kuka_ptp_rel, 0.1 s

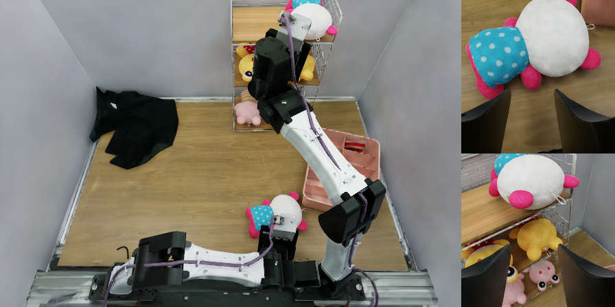R joints 31 107 117 -7 60 3, 497 -181 457, 87 -50 2, -49 -86 -11, 53. L joints -90 125 93 -39 -60 -69, 136 -154 80, 87 -15 -47, -17 -99 1, 50. Camera -97 -38 907, 54 2 -84, 0 -100 -2

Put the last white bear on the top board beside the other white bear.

R: GRIP(53.6)
L: PTP_REL {A1 0.54, A2 0.84, A3 -1.83, A4 3.86, A5 0.33, A6 1.31}
L: GRIP(50.4)
